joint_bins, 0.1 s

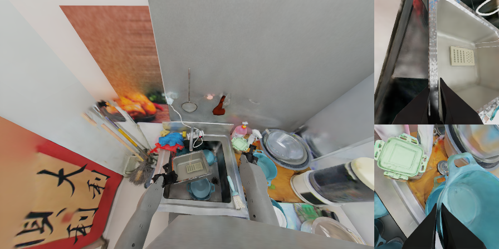R joints 11 -5 -7 99 -33 -53 -52, 450 -414 368, 30 -51 -81, -56 -78 29, 8. L joints -22 16 -10 -97 71 46 -25, 347 144 262, 30 -43 -85, 31 -80 52, 14. Torso joints -65. Base. Camera 161 57 1159, 62 0 -79, 1 -100 0

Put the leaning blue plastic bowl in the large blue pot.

128 128 129 128 128 128 129 0 123 139 125 121 128 122 133 1 128 128 128 128
